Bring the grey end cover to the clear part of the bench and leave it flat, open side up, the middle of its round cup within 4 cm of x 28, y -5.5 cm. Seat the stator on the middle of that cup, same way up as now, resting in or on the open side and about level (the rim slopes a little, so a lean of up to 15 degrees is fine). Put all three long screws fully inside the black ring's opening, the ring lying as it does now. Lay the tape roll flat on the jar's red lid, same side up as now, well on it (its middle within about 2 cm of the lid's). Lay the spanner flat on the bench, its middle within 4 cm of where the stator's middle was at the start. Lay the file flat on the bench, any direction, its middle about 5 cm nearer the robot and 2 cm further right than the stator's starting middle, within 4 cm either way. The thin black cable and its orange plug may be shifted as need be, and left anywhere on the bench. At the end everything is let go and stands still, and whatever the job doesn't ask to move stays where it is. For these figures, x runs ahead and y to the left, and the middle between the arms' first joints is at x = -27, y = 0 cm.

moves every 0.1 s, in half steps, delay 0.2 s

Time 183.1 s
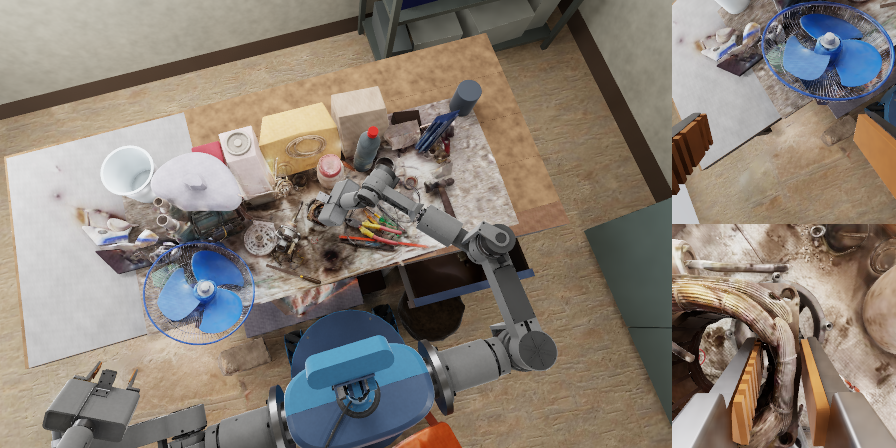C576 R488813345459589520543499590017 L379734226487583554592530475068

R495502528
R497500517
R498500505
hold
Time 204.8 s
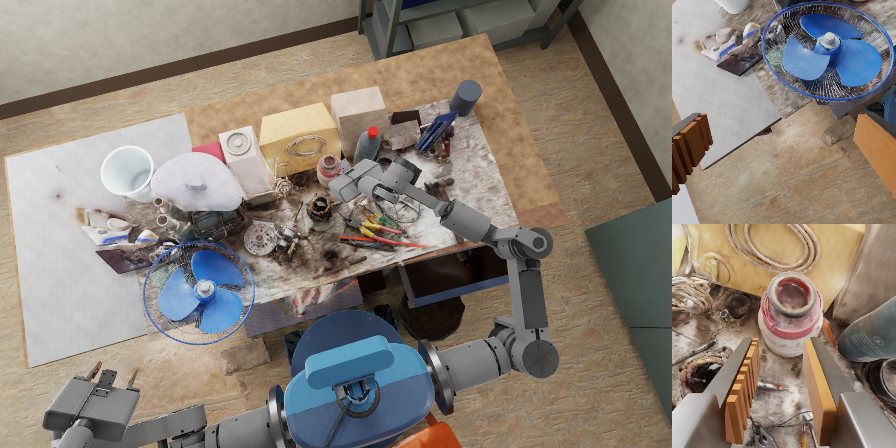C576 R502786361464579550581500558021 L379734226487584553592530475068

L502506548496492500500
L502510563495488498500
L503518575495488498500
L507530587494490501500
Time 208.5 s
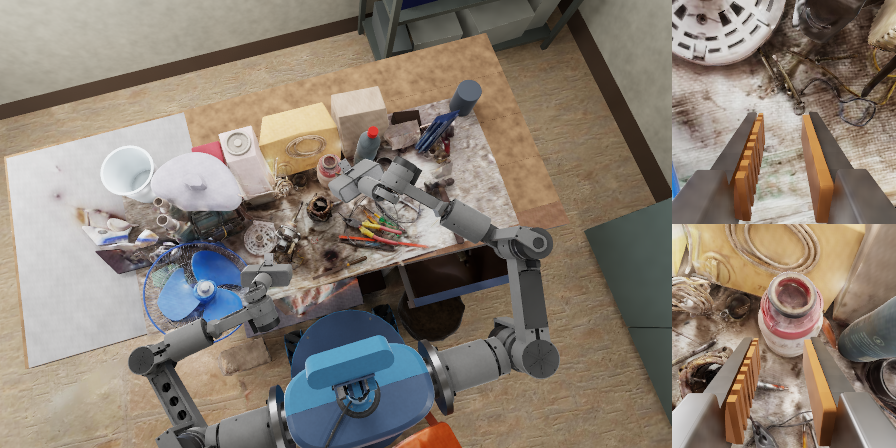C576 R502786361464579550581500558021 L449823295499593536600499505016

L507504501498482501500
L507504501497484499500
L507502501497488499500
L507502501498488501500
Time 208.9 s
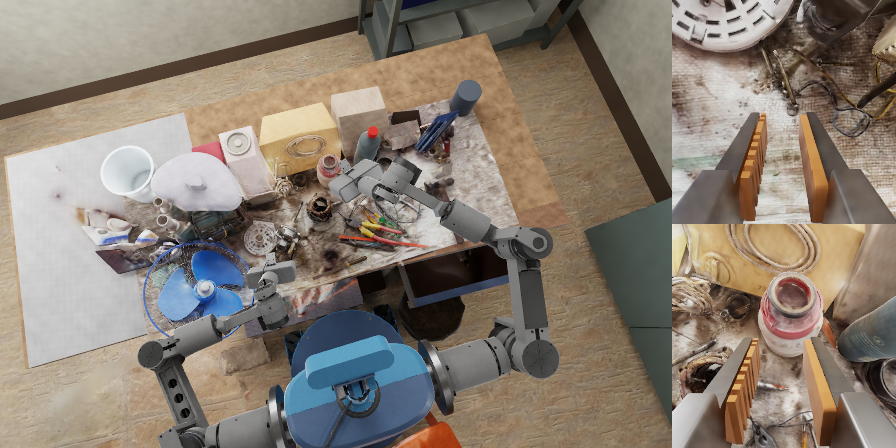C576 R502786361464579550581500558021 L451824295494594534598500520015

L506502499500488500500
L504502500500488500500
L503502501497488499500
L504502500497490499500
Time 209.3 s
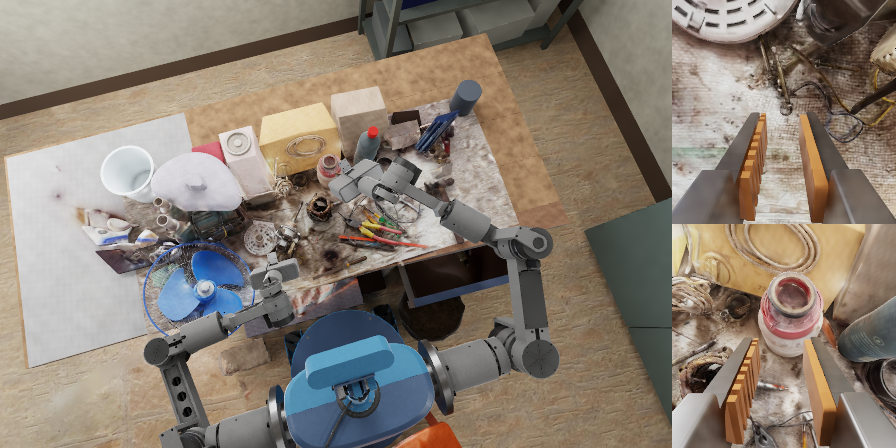C576 R502786361464579550581500558021 L452825295491594532596499529015

L504502500500492500500
L504502500500492500500
L504502500498490501500
L504502500498490501500
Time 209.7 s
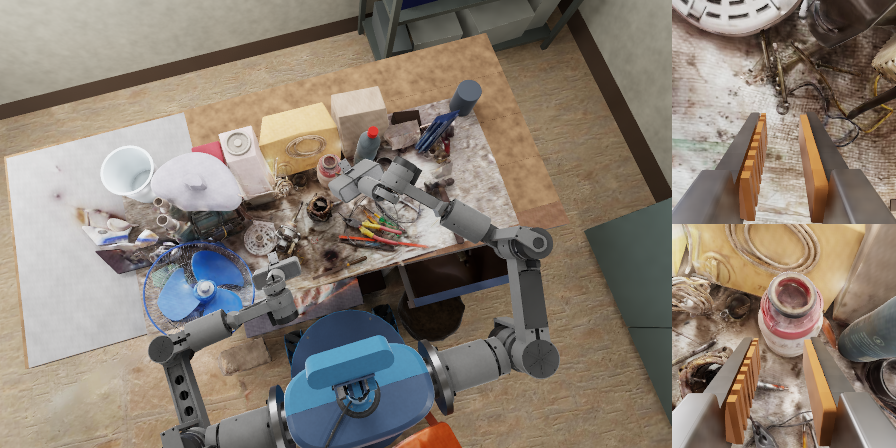C576 R502786361464579550581500558021 L453825295489595530593499537015

L504502500499490498500
L504502500499490498500
L504502500498490501500
L504502500498492501500
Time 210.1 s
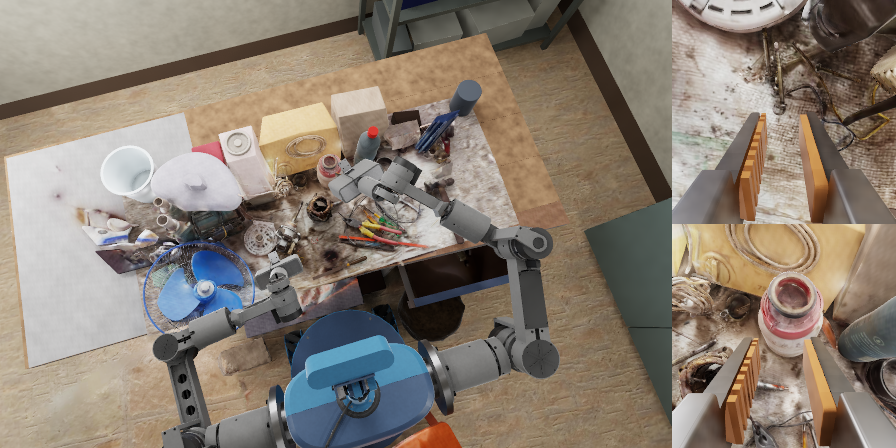C576 R502786361464579550581500558021 L453825296487595529590499544015

hold
hold
hold
hold
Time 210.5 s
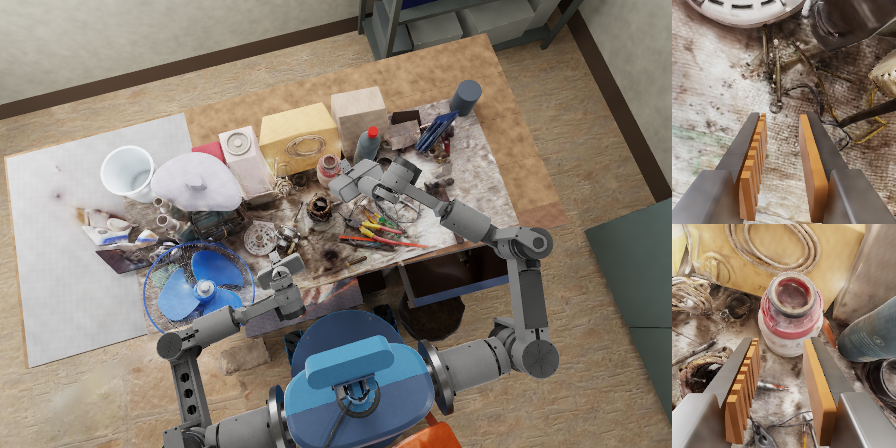C576 R502786361464579550581500558021 L454826296485595527588500548015

L495518504494498496500
L489554514485496491500
L487558515484496490500
L494528505491496495500
L498504501
hold
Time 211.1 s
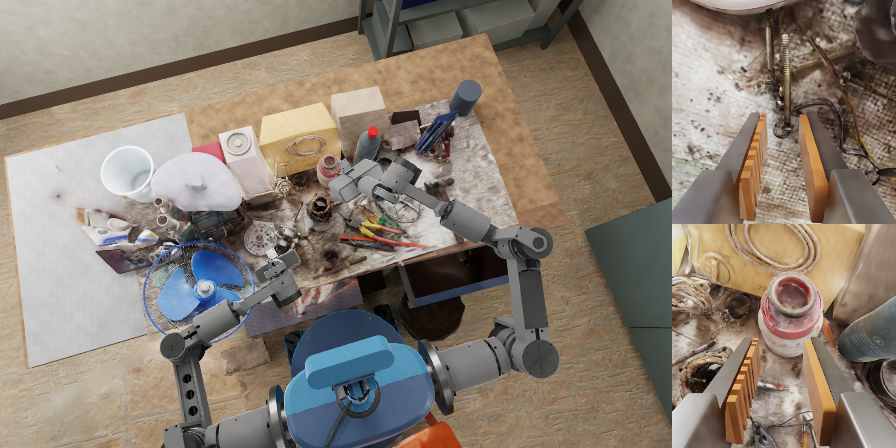C576 R502786361464579550581500558021 L451835298489598518586500551015

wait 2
L500502500
L500504500
hold
L500504500
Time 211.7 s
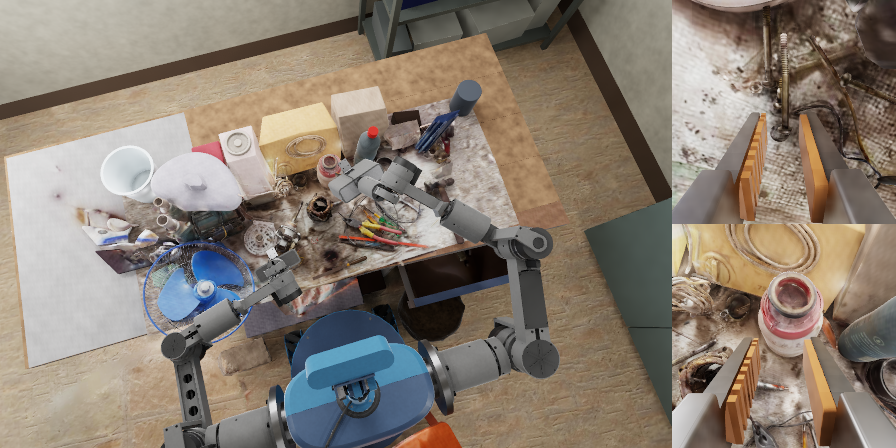C576 R502786361464579550581500558021 L452835298490598518586500550015

L500504500
L500504500
hold
L500504500
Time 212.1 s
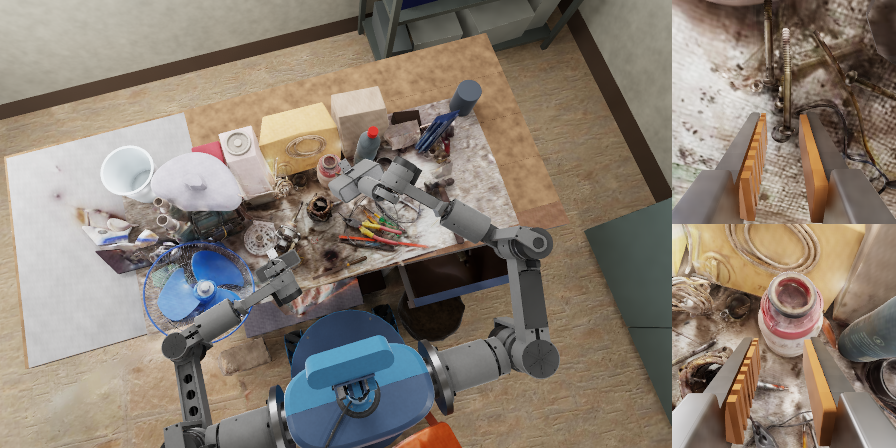C576 R502786361464579550581500558021 L452836298489598517586500551015

L500504500
L500504500
L500500500
L500500500
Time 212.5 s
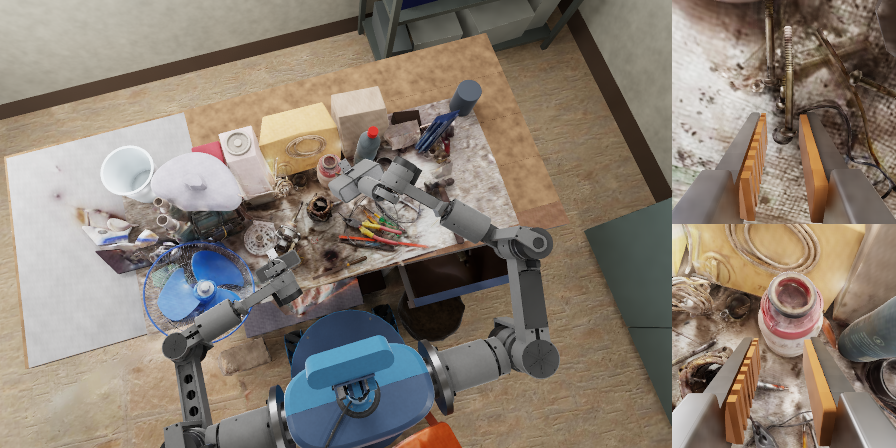C576 R502786361464579550581500558021 L452836298489598517586501550015

L500498500
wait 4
L500502500500500500486
L500502500500500500486
L500500500500500500495
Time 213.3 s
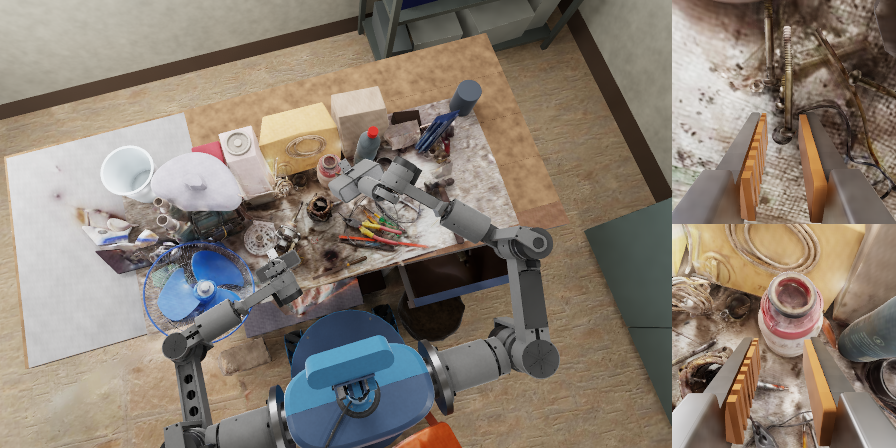C576 R502786361464579550581500558021 L452836298489598518586501550011

L500500500500500500495
L500500500500500500495
L508464488
L513428476
L534432469500516500495
L555446462500530500495
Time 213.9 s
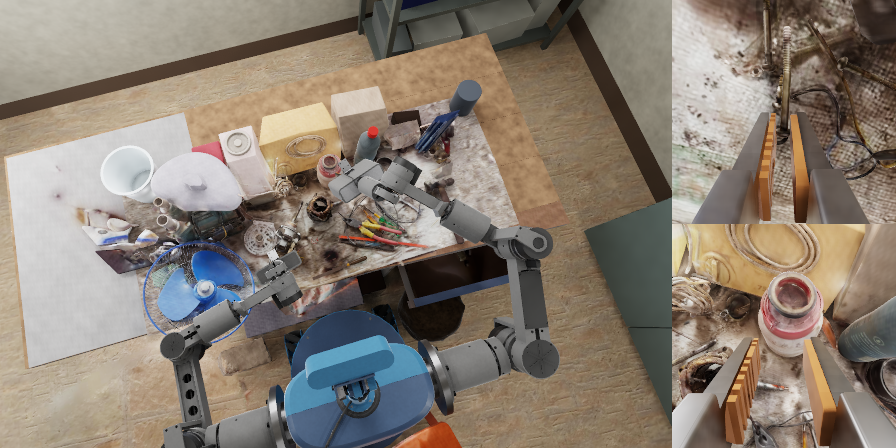C576 R502786361464579550581500558021 L453831296490598517586500551006

L562450459500534500495
L563448460501534502495
L536470477500518500495
L506494495
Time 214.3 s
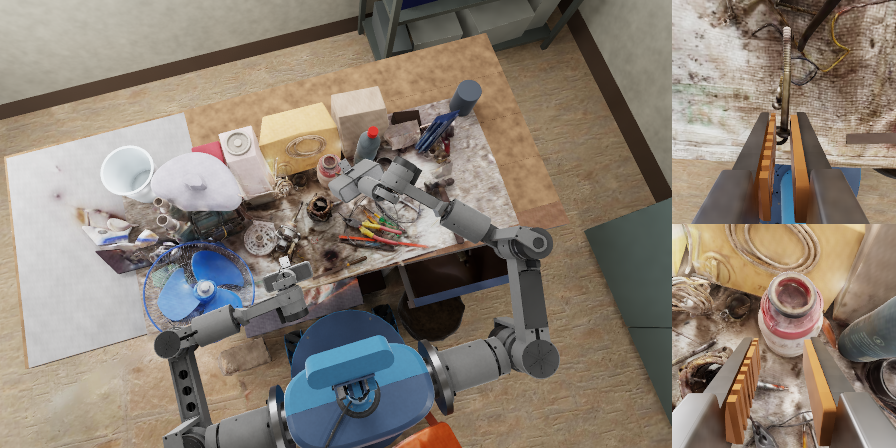C576 R502786361464579550581500558021 L467817286494598519596500528006

L498500501
hold
hold
L503500501
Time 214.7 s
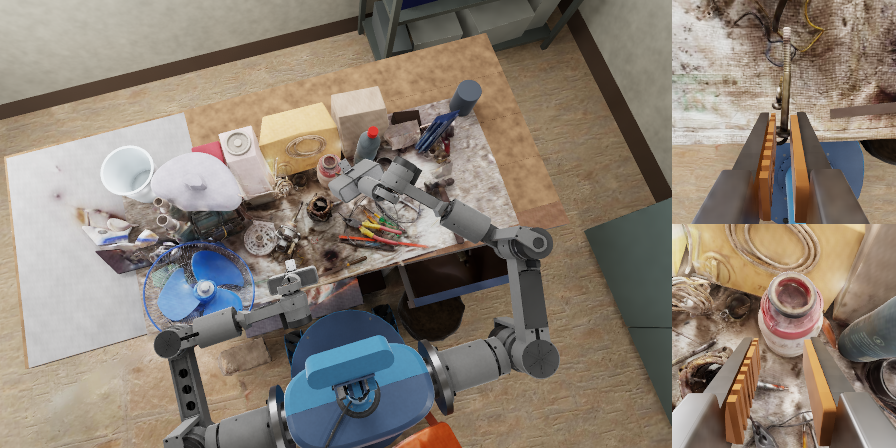C576 R502786361464579550581500558021 L467816286495598520596500527006

L503502501500504500495
L503504503498510501495
L506504504498514501495
L506506504498518501495
L507510506496522500495
L511512506496524500495
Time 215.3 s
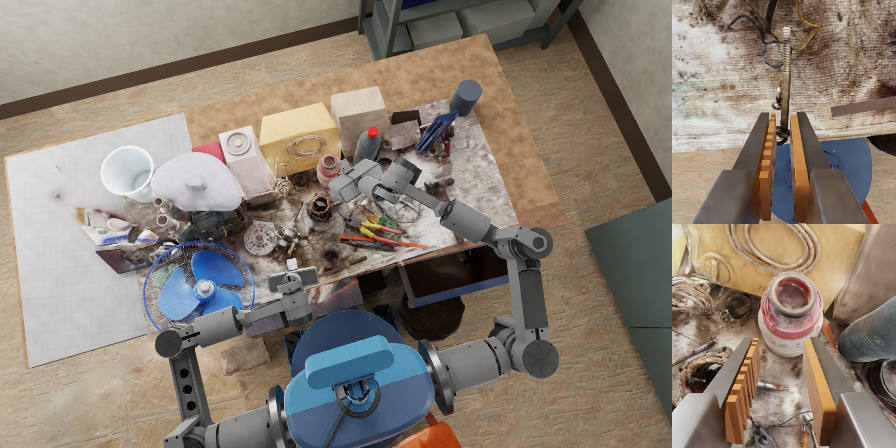C576 R502786361464579550581500558021 L468817286495598519598501518006

L512512508496526500495
L512512508496530500495
L512514508496532500495
L513514509497534499495
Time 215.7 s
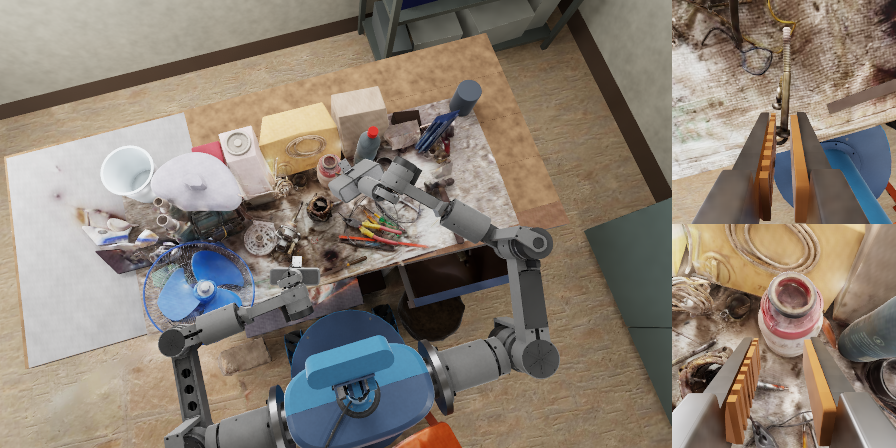C576 R502786361464579550581500558021 L470820288499599516600502494006

L515516509497534497495
L513516509497536497495
L514516511497538499495
L514518511497538499495
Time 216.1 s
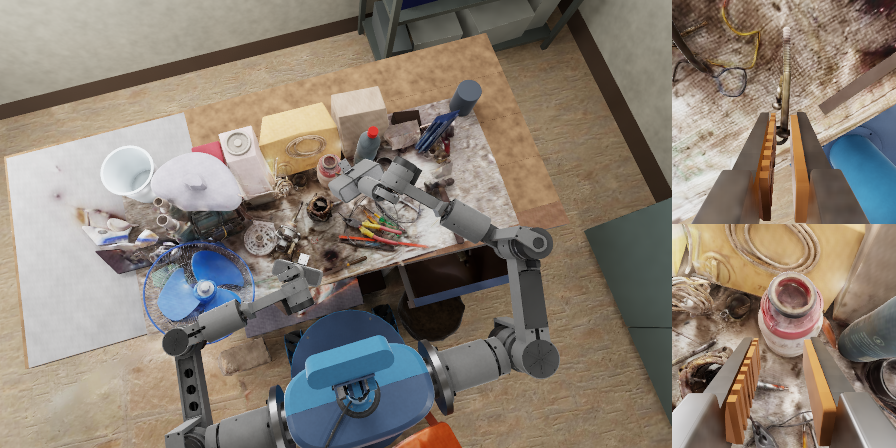C576 R502786361464579550581500558021 L473823290504599513595500469006

L515518509498538496495
L513516509500536496495
L511516510501536497495
L511518510501536497495
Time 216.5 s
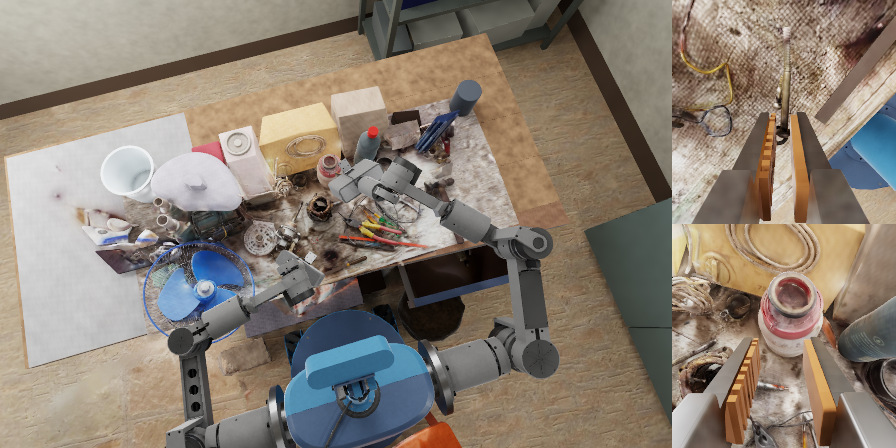C576 R502786361464579550581500558021 L476826292509599510581499442006

L511518510501536497495
L511516510503534497495
L510514508503530497495
L508514507503528497495
